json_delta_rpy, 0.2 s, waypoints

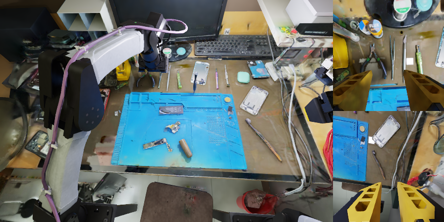R 274 -364 183, 24 4 -97, 17 -99 0, 27. L 530 87 70, 39 -1 -92, -2 -100 0, 59. Camera 61 -6 552, 49 6 -87, 6 -100 -4

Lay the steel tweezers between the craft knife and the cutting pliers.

{"right": {"position": {"x": 0.2, "y": 0.0, "z": 0.2}, "rotation": {"roll": 0.0, "pitch": -0.1, "yaw": 0.0}}, "left": {"position": {"x": -47.5, "y": 10.9, "z": 49.9}, "rotation": {"roll": -1.3, "pitch": -5.9, "yaw": -2.9}}}
